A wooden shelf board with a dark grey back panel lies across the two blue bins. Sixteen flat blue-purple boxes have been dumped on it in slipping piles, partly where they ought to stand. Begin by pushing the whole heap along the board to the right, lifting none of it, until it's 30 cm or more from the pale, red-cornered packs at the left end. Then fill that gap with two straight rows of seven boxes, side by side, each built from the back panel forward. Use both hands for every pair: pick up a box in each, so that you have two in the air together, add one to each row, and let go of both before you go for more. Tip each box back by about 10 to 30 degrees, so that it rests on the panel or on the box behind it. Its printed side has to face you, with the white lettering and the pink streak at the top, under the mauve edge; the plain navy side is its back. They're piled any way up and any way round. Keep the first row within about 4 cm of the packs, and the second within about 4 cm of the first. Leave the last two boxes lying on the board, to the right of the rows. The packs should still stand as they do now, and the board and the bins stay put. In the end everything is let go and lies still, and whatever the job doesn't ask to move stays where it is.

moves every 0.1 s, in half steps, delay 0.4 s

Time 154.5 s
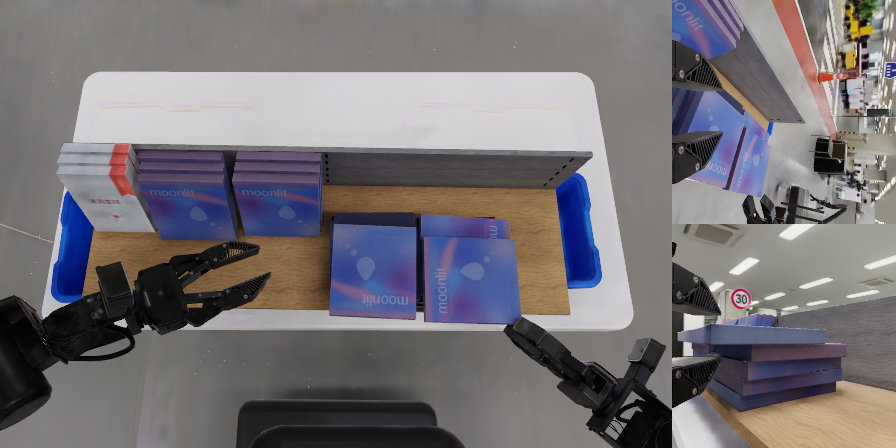C573 R569706274425500567500600500039e629625211 L474672292588527539541499409037e367613214

R488496516
R488496516
R490496514
R496496509
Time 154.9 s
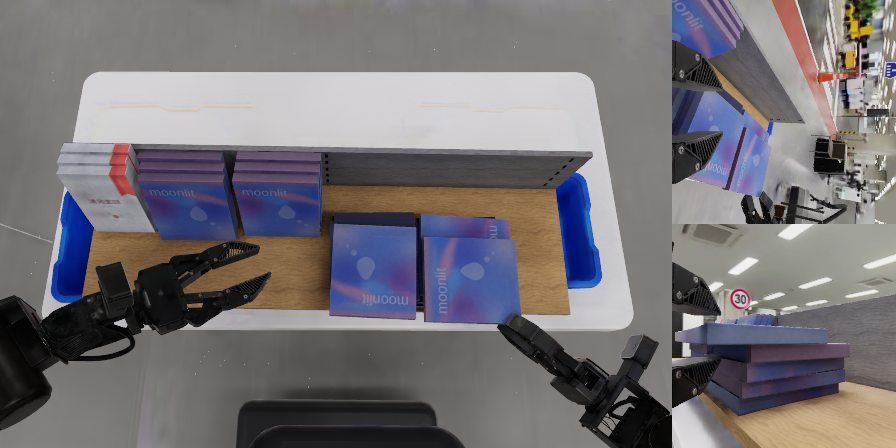C573 R567706275425500567500600500039e629625211 L474672292588527539541499409037e367613214

R499496506
R499496506
R499496506
R501496506
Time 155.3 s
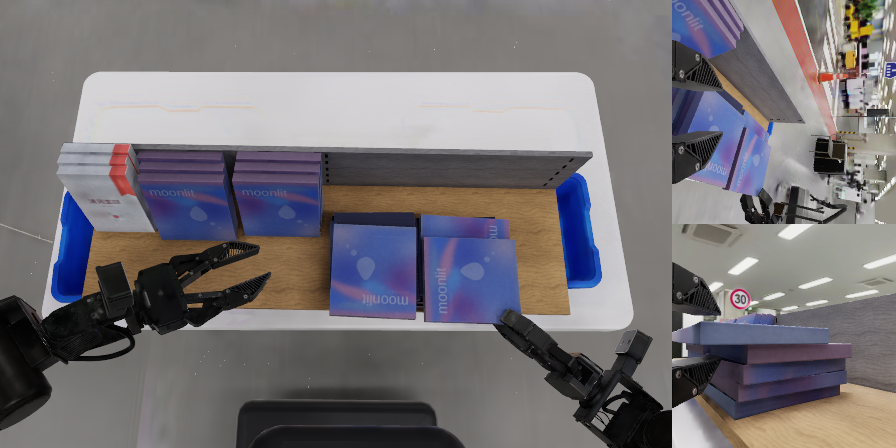C573 R565706277425500567500600500039e629626212 L474672292588527539541499409037e367613214

R501498504
hold
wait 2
R500500500500502500461
R500500500500502500461
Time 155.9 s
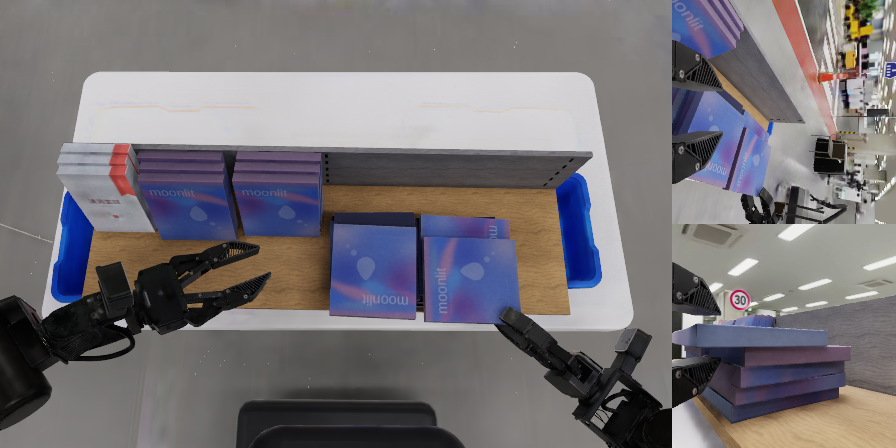C573 R565706278425499567500600501039e629626212 L474672292588527539541499409037e367613214

R499500498498500500471
R499500498500500500482
R500500498500500500482
R500500498500500500482
hold
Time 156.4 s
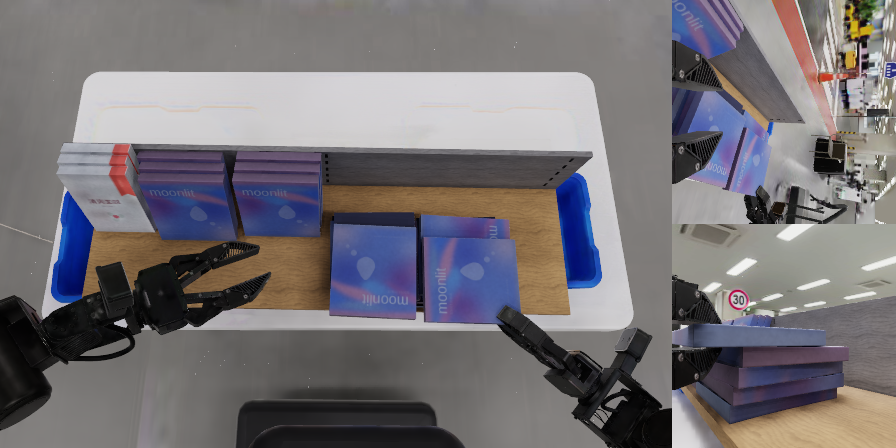C573 R565706278426499567500600501018e629626212 L474672292588527539541499409037e367613214

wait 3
R496472501 L506502499486498490500
R493444502 L515502499472494481500
R476436515 L515506497471494483500
R457442525 L514506495475496486500
R453450524501502502490 L512504495479498487500
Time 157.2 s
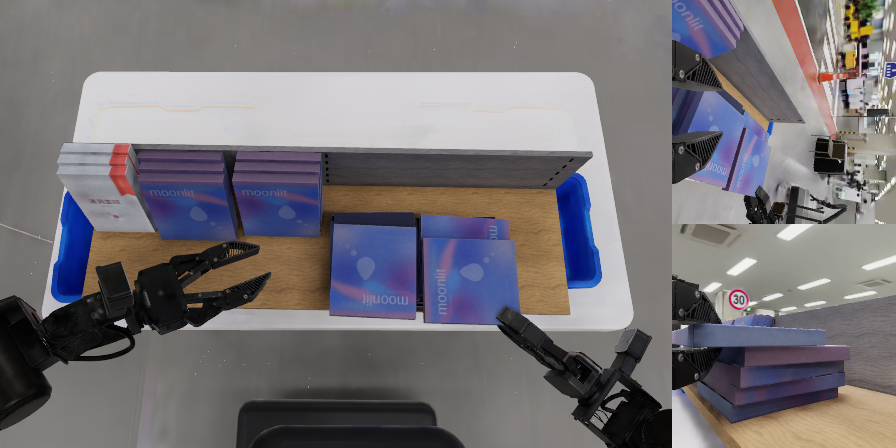C573 R565705277426500567500600500018e629624211 L474671292589525539542495409037e367613214

R455452526 L512506495479498487500
R448454527 L511506498479496487500
R444450528504502501490 L511506498479496487500
R465466518 L507506498487498493500
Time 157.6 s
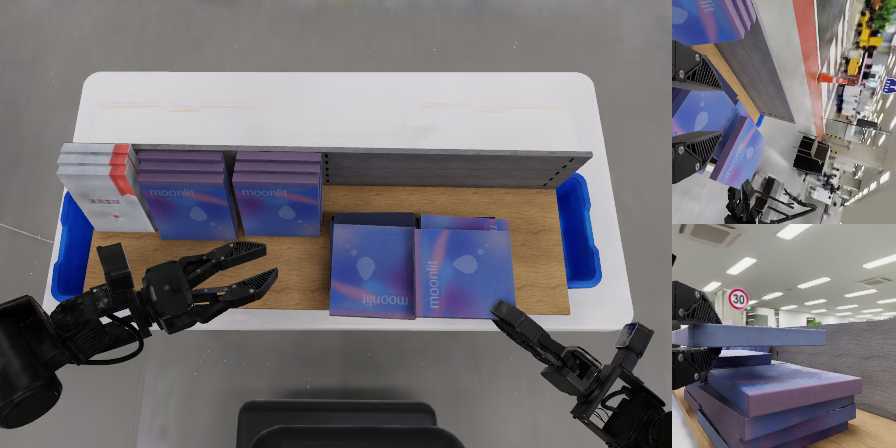C573 R557693280426500568500600499018e630617210 L477671292590521538543470415037e367615217

R465466518 L507506498487498493500
R455462524 L509506498480496489500
R442448527 L511506496477498486500
R465466518 L507504496487500493500
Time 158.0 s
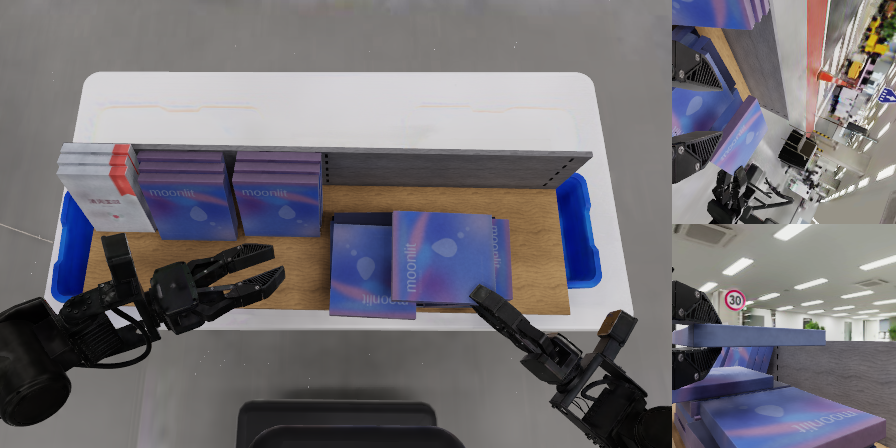C573 R548686284427500569500600500018e630615210 L479672292591518537542457420037e368617219

R465466518501502502490 L505506497487498493500
R453462524 L509506498480496489500
R443450523 L512506495480496489500
R463464518 L507502496487498493500
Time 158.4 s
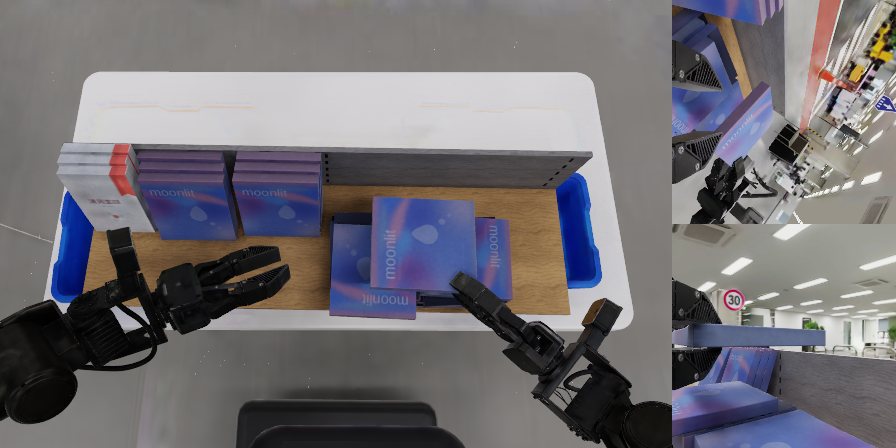C573 R540680288427500569500600500018e630615210 L481672292592516537539446426037e368619220

R484480508 L511504496480498487500
R495492505 L515504497470496480500
R497494503 L517508496466494479500
R497494503 L517506496468494480500
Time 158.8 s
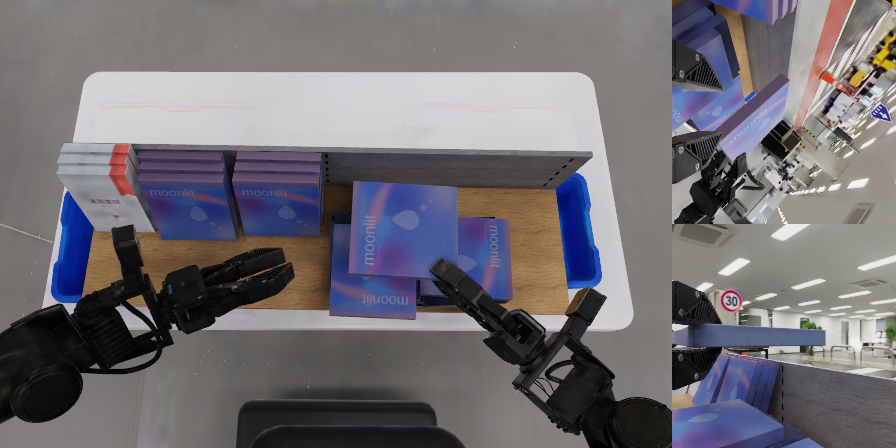C573 R532674291428500569500600499018e630616211 L482672292592514538537435434037e368620221

R497496503 L518504494468496480500
R499496504 L518504494468496480500
L517504496468496480500
L520506494468496478500
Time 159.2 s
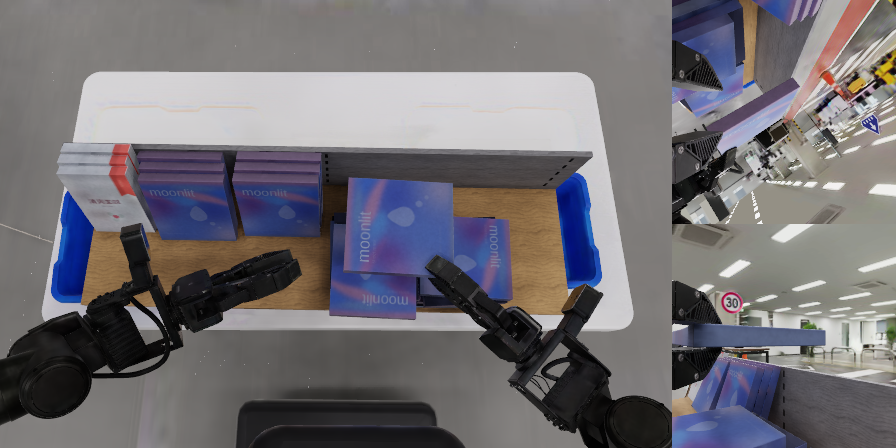C573 R532674291428500569499600499018e630617211 L486673292592509539529417452037e369623223

L517504496470494480500
L515508497471494483500
L511504496479498487500
L512504495479498487500
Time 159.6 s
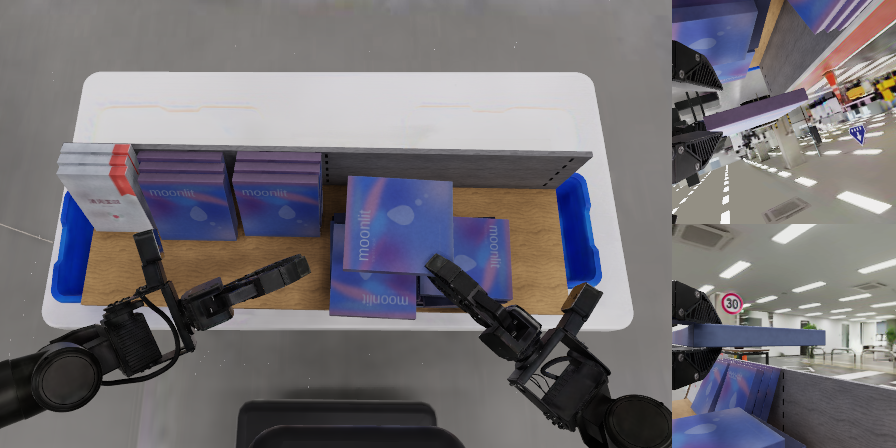C573 R532673292428499569499600500018e630617211 L490673292591504541514404477037e370626226

L511504498475496486500
L512504495480498487500
L507502496491498494500
L502504499
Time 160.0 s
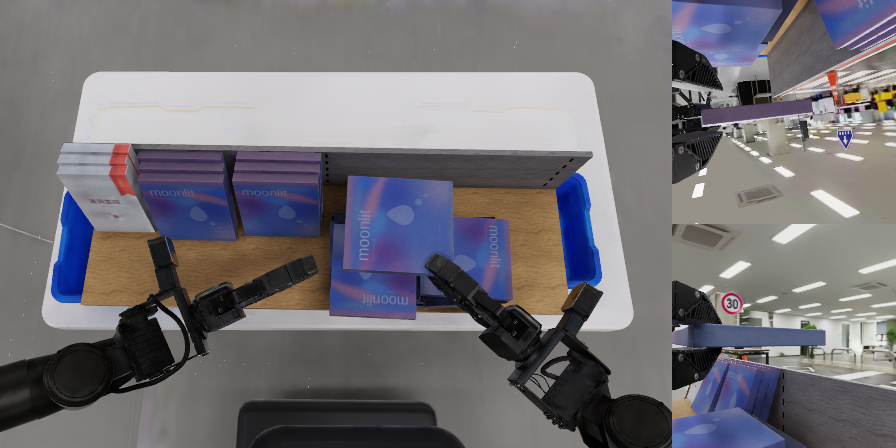C573 R532673292428499569499600500018e630617211 L492673292590501543505400492037e371628228

hold
hold
hold
L520500511
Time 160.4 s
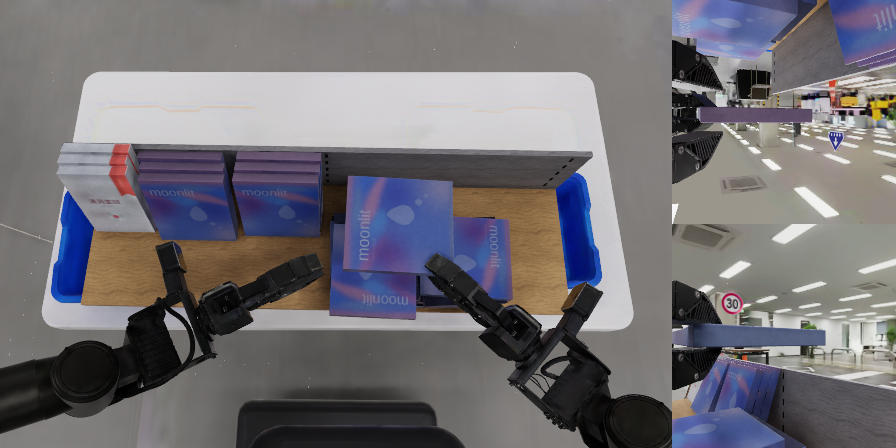C573 R532673292428499569499600500018e630617211 L493673292589500545500400501037e371630229

L538498521500502502500
L536494521
L526494521
L522498518
L521498515
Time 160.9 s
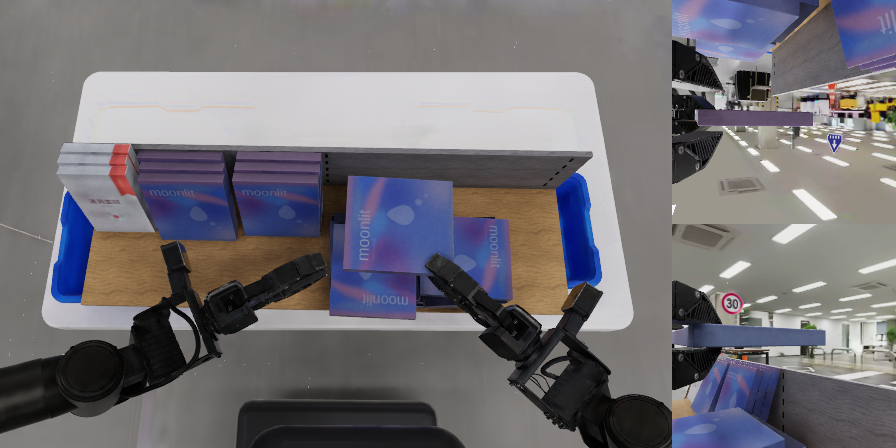C573 R532673292428499569499600500018e630617211 L498674294590501544500400502037e373632231

L510498511
L508498510
L509498513
L512498511
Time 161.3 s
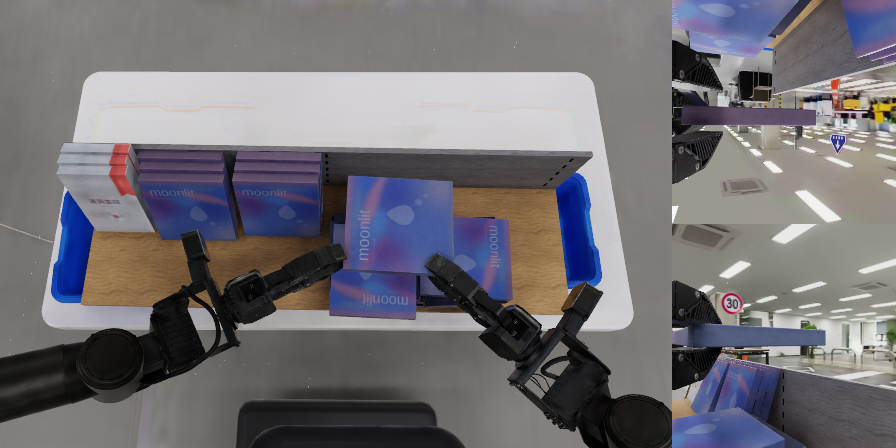C573 R532673292428499569499600500018e630617211 L503673296590501544501400502037e375636235

L512498511
L512498511
L508498510
L502498507
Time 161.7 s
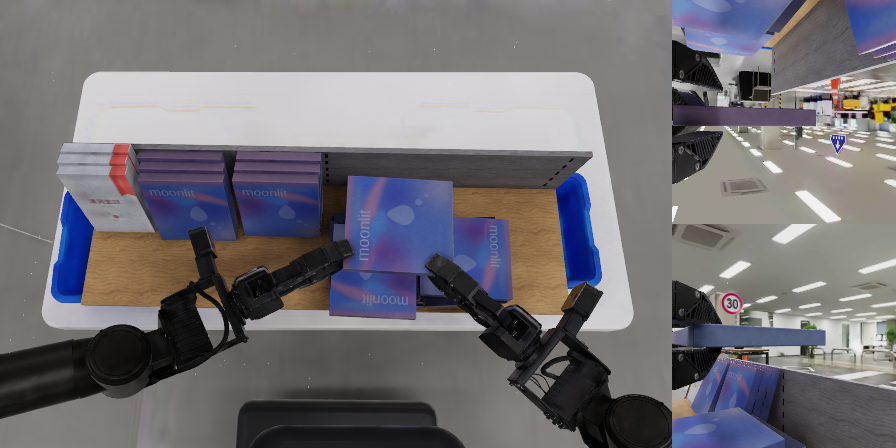C573 R532673292428499569499600500018e630617211 L505673297590501544501400502037e376638237

L499498506
L499498506
L499498504
L499498504
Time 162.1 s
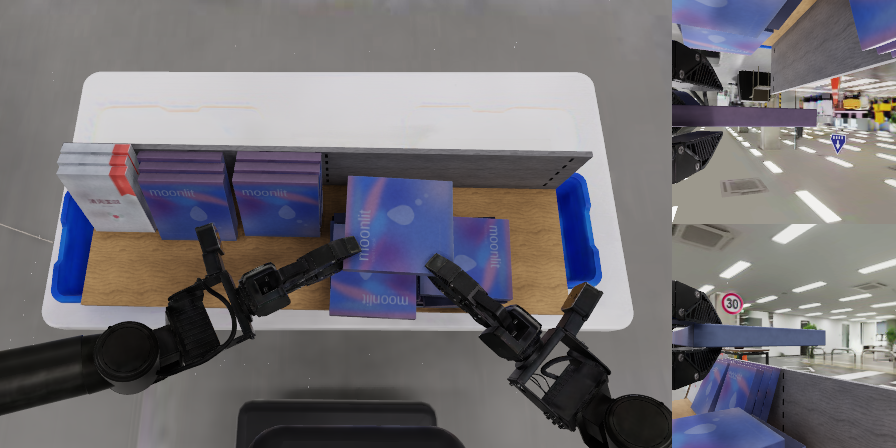C573 R532673292428499569499600500018e630617211 L507674298590501544501400502037e377639239

hold
L500500502502500500462
L500500502500500500462
L500500500500500500472
L500502500500500500482
L500502500500500500482
L500502500500500500482
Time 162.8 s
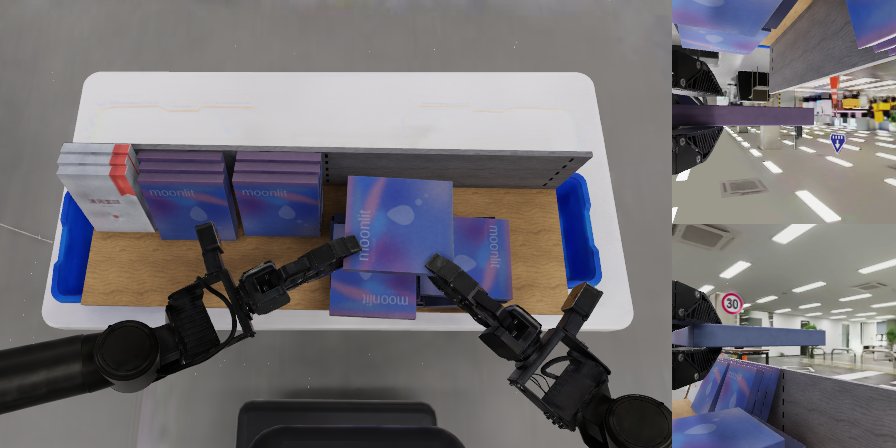C573 R532673292428500570500600500018e630617211 L507673299590501544500400501018e377639239

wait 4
R499498498500500500520
R499498498500500500520
R499500498500500500517
R502506500500502498507
R504506501 L500496500
R502506500 L500496500
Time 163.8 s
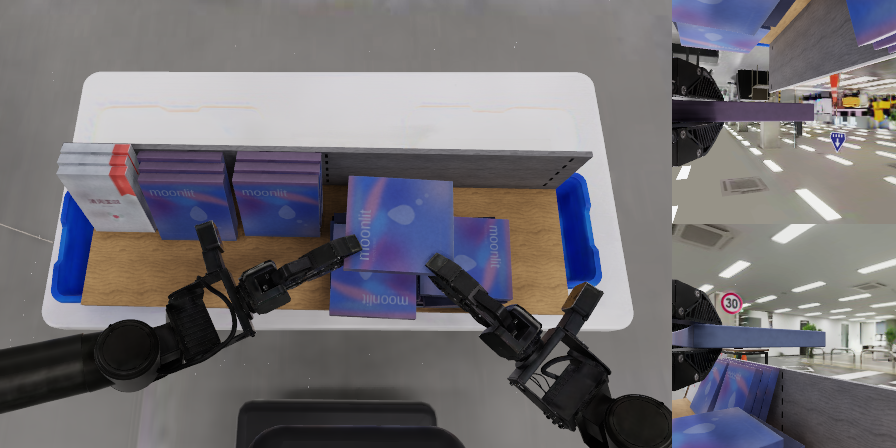C573 R531672292428499569499600501033e630617211 L507674299590501544501400501018e377639239

R502506500 L500496498
R502504500 L500496498
R523504481
R543502459
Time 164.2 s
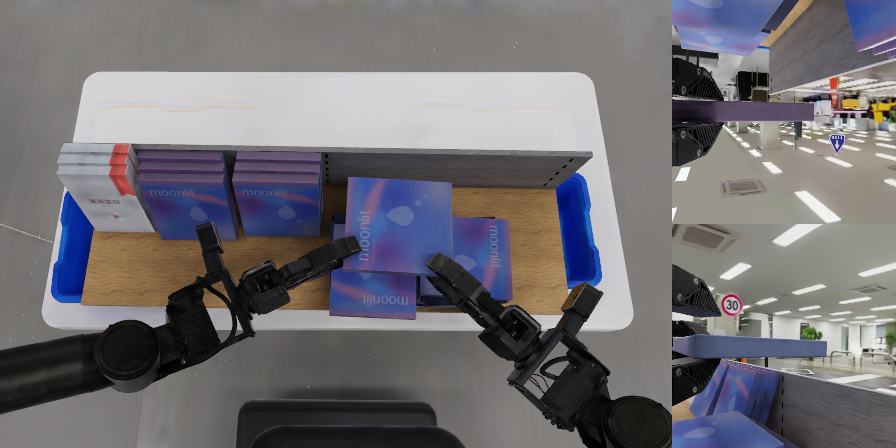C573 R531672292428499570499600501037e630617211 L507674299590501544501400501018e377639239

R540514446 L477496503510510509490
R527520441498504500500 L454494503519520517490
R502532441498508500500 L446494518522518520490
R479540443496510499500 L457492515519514515490
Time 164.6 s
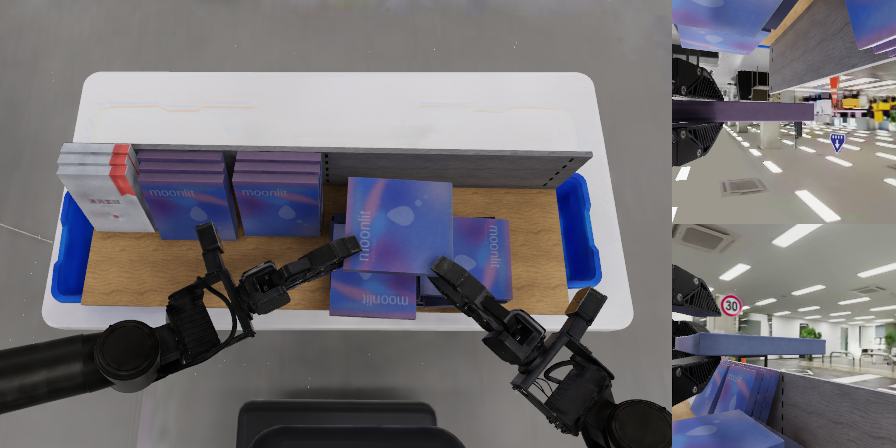C573 R536673287428498570499600502037e630614210 L506673298591501542501400500018e376636238

R464540442495510503500 L460492511515514514490
R478526464497506503500 L475496510510508509490
R474532471498508501500 L474494512510508509490
R468542472500512498500 L470496505512514511490
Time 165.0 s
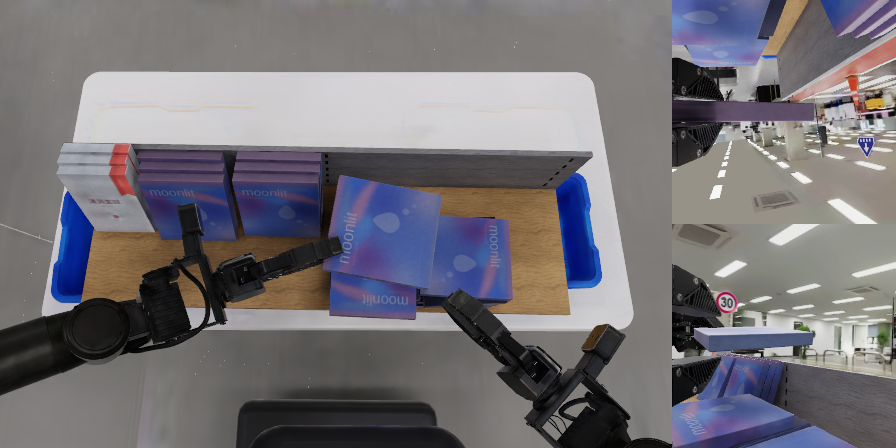C573 R536679276433499574500600502037e630616208 L498673298595507530512402486018e374631236

R456554459498514501500 L457492515517514514490
R472536473498508501500 L474496512510508509490
R469538484497508503500 L474496512510508509490
R464548496500514500500 L468498505514514511490
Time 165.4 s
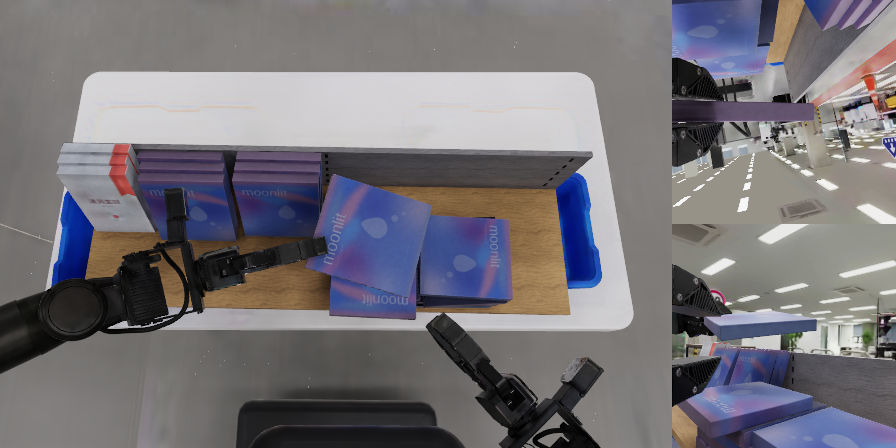C573 R530686270438499579500600502037e628629208 L492672299597513522518404477018e372627235

R451556490500516502500 L460494513518512512490
R452556505500516502500 L460496513516512512490
R454554520498514500500e437584481 L460498511515514514490
R458550531500514500500e435574480 L460498513515514514490
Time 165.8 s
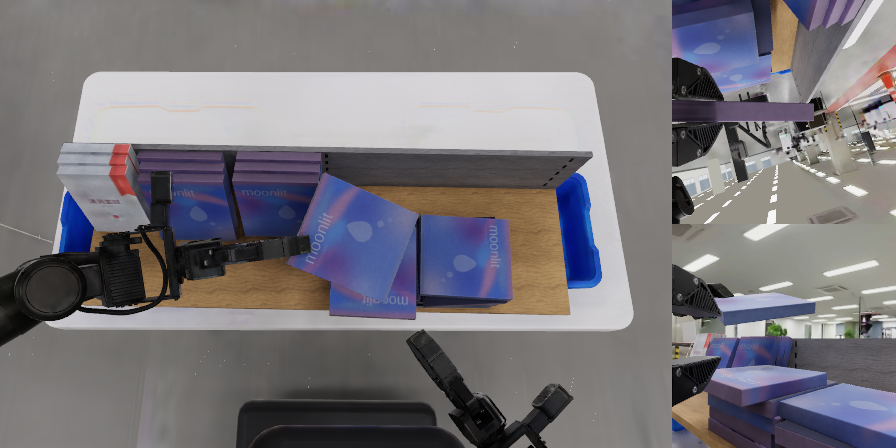C573 R524695267446499584500600501037e620647207 L486672299597518514522408466018e372624235

R477530519502510500500 L474496512510508509490
R492510508 L468498513514512511490
L453504507519520517490
L442500517524520518490
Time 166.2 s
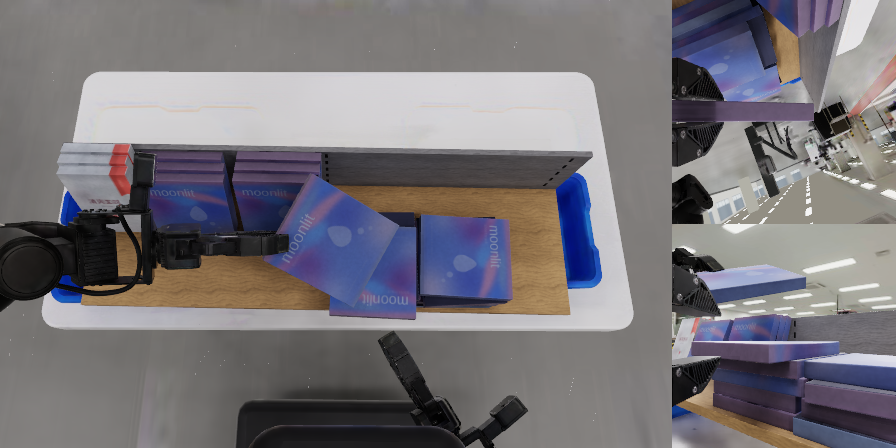C573 R515705270454500589499600500037e611662205 L479672300596526507526415455018e372622236

L443502515524522518490
L445502514522522520490
L445502514522522520490
L445502514524522518490
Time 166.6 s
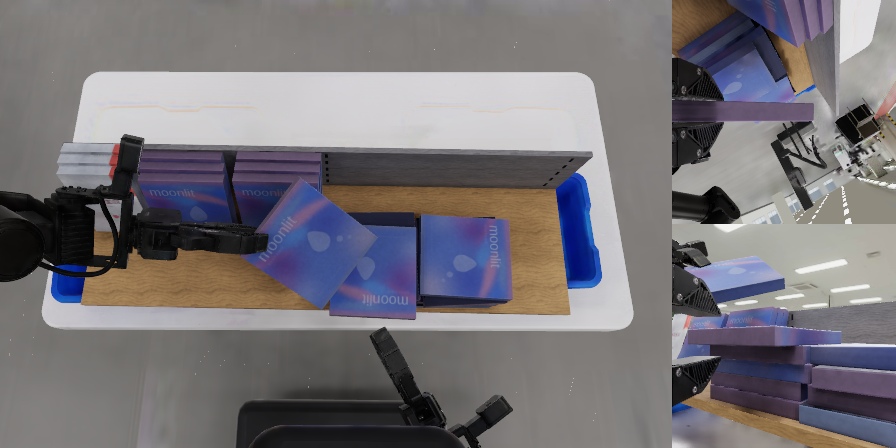C573 R514706271454500589499600500037e608665204 L469674301593538497528426439018e372620237

L445504514524522520490
L446504512524522520490
L445506514522522518490e499504498
L444510511522522518490e499506496
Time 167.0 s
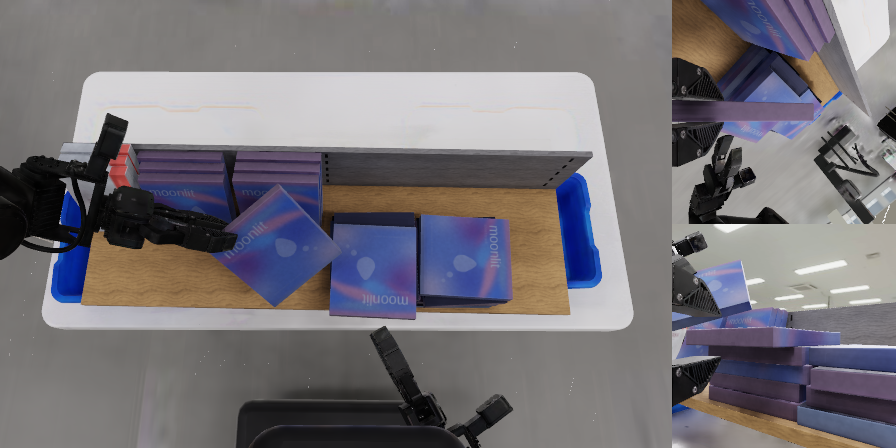C573 R515706271455499589500600501037e607665204 L457676302584552489526441423018e372618238

L446516510522522518490
L446518510522522520490
L444520509522522520490
L468510507514512510490
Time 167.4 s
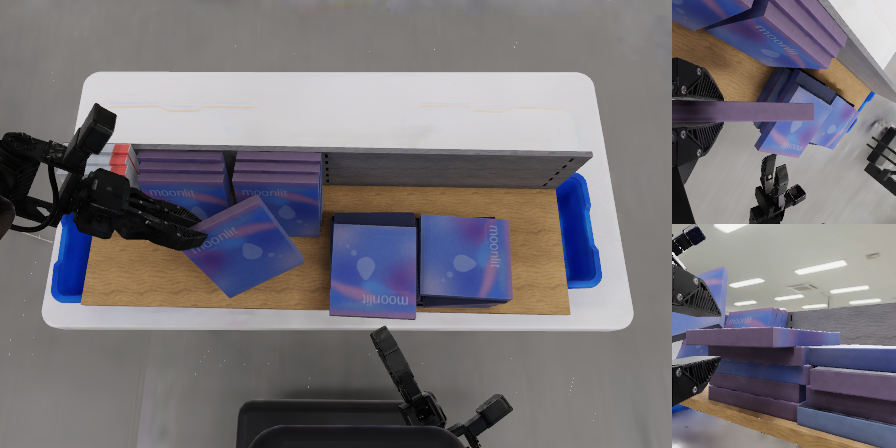C573 R515706271455499589500600501037e607665204 L446678304575565485520456412018e372618237

L472510506512510509490
L466514506514514511490
L464514504512514511490
L479508503507506506490
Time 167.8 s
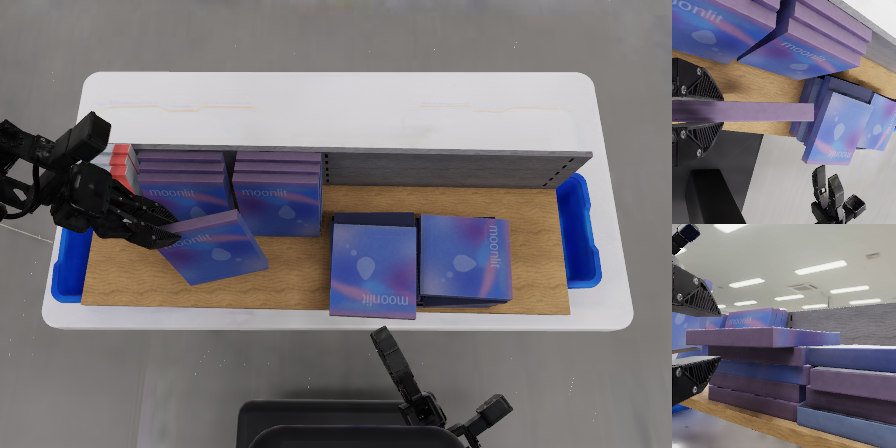C573 R515706271455499589500600501037e607665204 L436682305563576485510473404018e371617236

L485506503507504506490
L483508504509506506490
L483506502507508506490
L483506502505506505490
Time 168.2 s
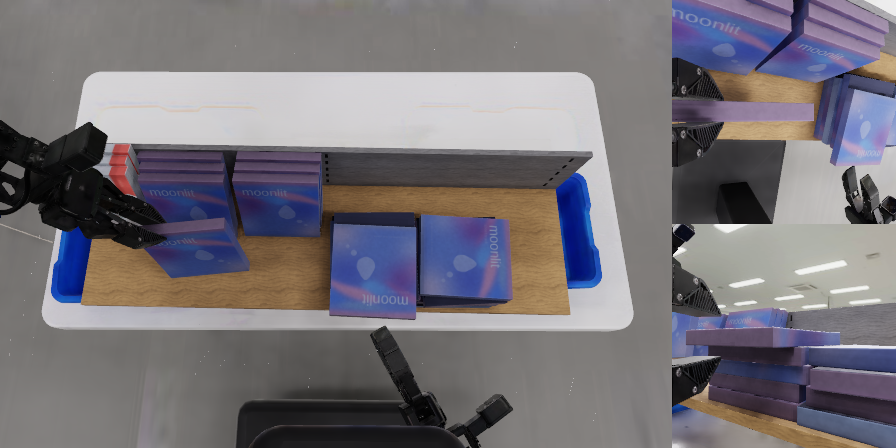C573 R515706271455499589500600501037e607665204 L430684306556581486504480402018e371617235

L485506505505504503490
L485506503505504503490
L485508503505504505490
L489506502503504503490
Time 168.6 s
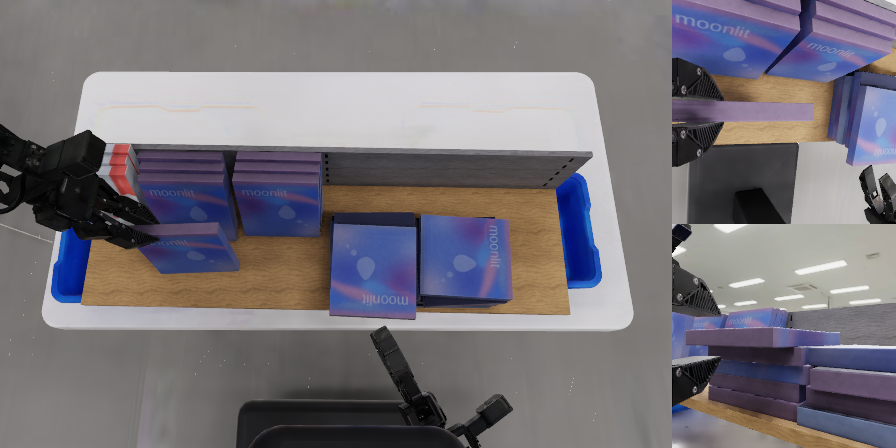C573 R515706271455499589500600501037e607665204 L427685306552584487500485401018e371617234

L496502501
L496502501
hold
hold
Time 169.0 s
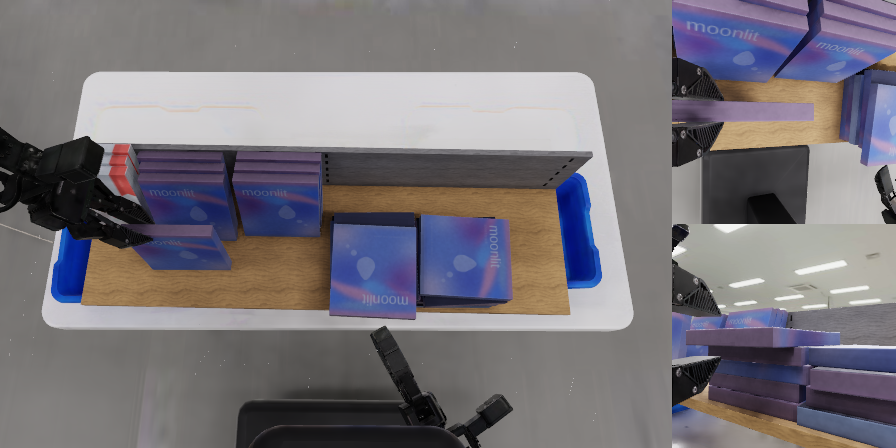C573 R515706271455499589500600501037e607665204 L425686307550586488497488401018e370617233

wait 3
R492500515
R485500529
R488498524
R489498522
R489502522
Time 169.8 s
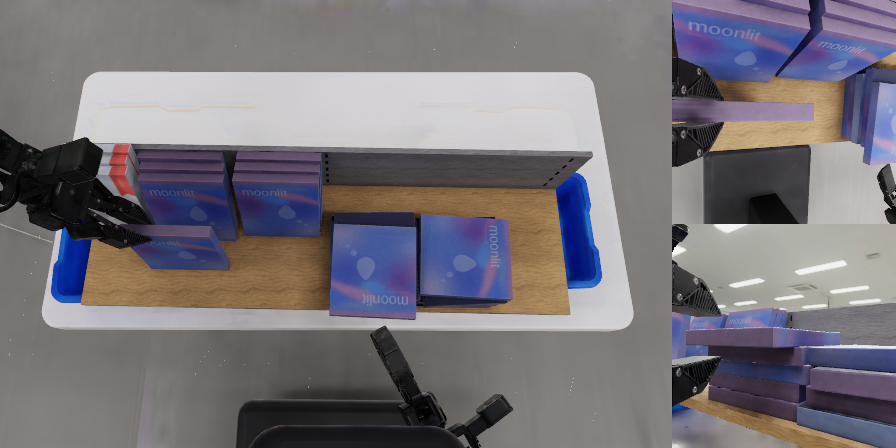C573 R514706273455500589500600500037e607666205 L424686307550586488497488401018e370617233

R488498526500502500500
R492500515
R493498511
R495500513
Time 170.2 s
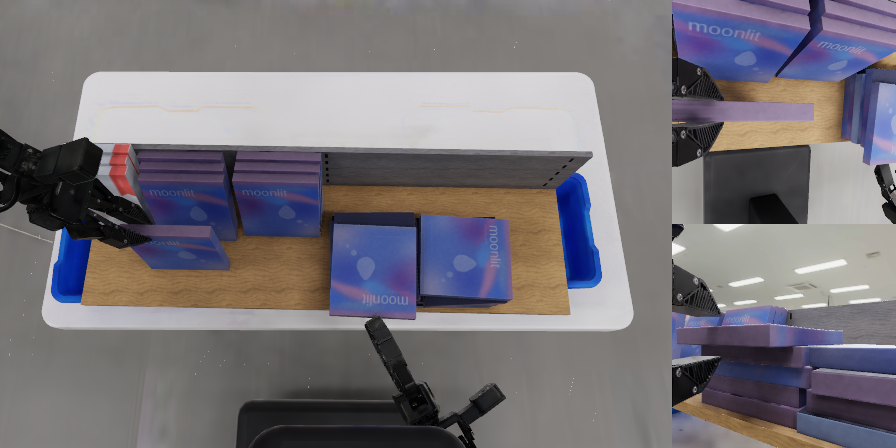C573 R512706277455499589500600501037e605667207 L424686307550586488497488401018e370617233

R492498517
R492500515
R492500515
R495500511
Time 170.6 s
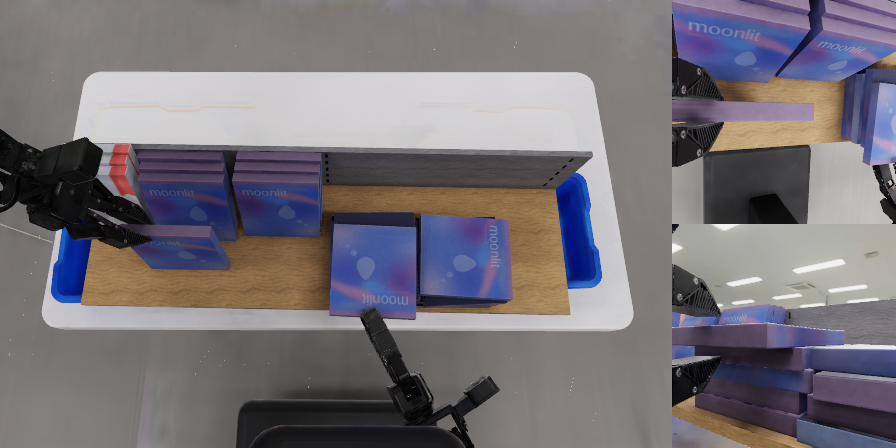C573 R510706279456500590500600500037e604668208 L424686307550586488497488401018e370617233

R496500507
hold
hold
hold
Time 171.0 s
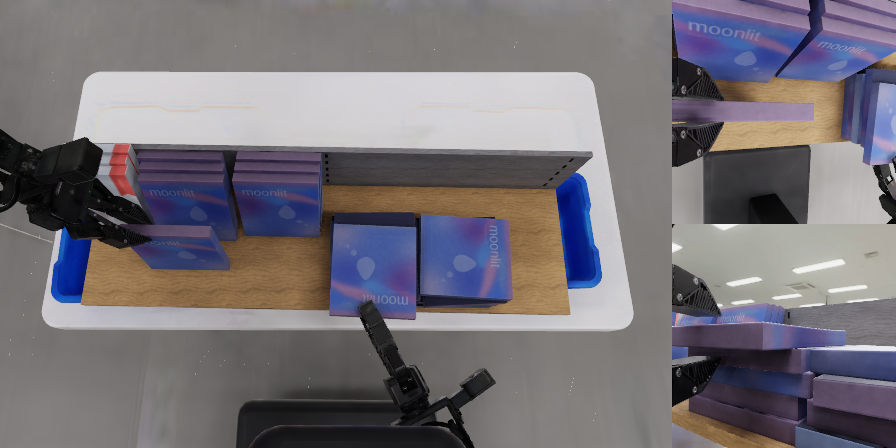C573 R509705282456499590500600501037e603669209 L424686307550586488497488401018e370617233

hold
R500500500500500500463
R500500500500500500463
R500500500500500500472
R500500500500500500483
R500500500500500500483
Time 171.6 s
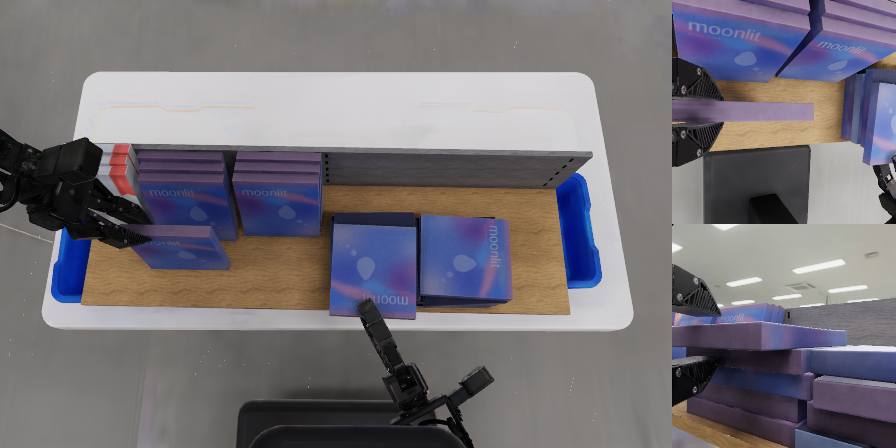C573 R509706282456500590500600500028e603669210 L424686307550586488497488401018e370617233

R500500500500500500483
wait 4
R514490495500486500490
R527482490500470500490
R541484493502466499490
R540490495502466499490
R539494499502466499490
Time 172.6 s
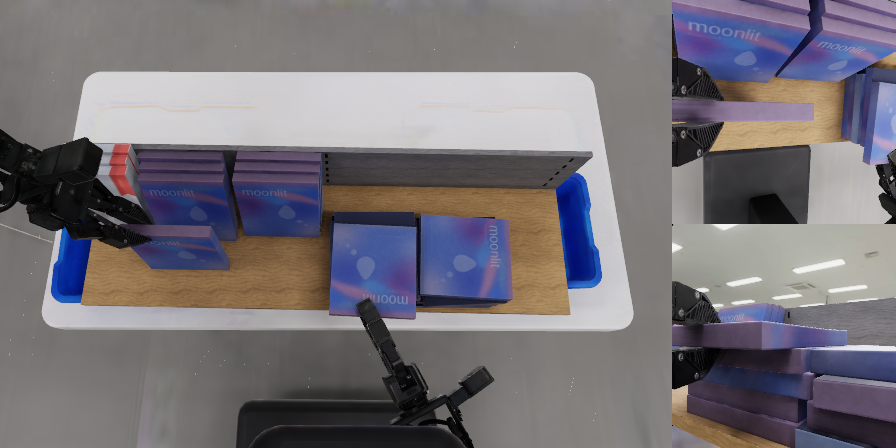C573 R509705281449500586499600499018e608663211 L424686307550586488497488401018e370617233

R541494502504466499490
R540496503504466499490
R542498506503466497490
R543496508503466497490
